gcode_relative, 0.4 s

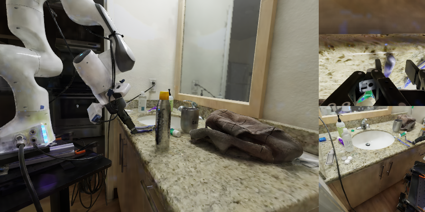R 252 -335 22, 55 -14 -82, 43 89 15, 43. Camera -213 -811 219, 80 58 -14, 59 -80 4

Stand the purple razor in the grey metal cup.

G91 G1 X0.5 Y0.5 Z-0.8 A0.0 B0.0 C0.0 S43.8
